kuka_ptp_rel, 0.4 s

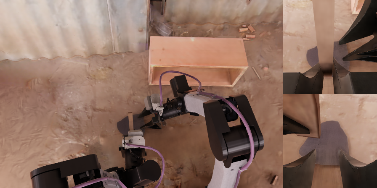R joints 14 115 57 -25 -73 -83, 282 -2 36, -19 94 -29, 98 21 2, 40. L joints -71 100 19 52 -75 -29, 236 31 60, 99 9 -13, 9 -100 0, 13. Camera -1 6 864, 43 -1 -90, 0 -100 1

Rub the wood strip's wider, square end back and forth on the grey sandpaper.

R: PTP_REL {A1 -0.36, A2 3.15, A3 1.64, A4 -0.68, A5 0.56, A6 -1.40}
R: GRIP(38.7)
L: PTP_REL {A1 0.35, A2 1.70, A3 -0.35, A4 1.09, A5 0.54, A6 -0.92}
L: GRIP(0.0)
